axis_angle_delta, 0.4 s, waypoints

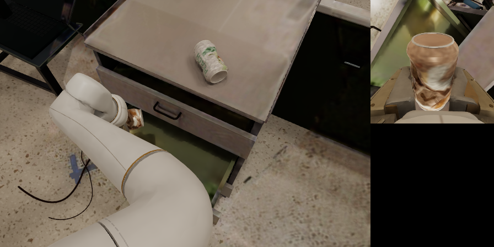R 569 132 632, 39 6 -92, 74 57 35, 60. Camera 279 -222 1330, 45 23 -86, 45 -89 0

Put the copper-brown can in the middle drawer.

position: -1.2 -0.3 -2.8; rotation: 0.12 0.98 0.16 1.3; gripper: 2.0
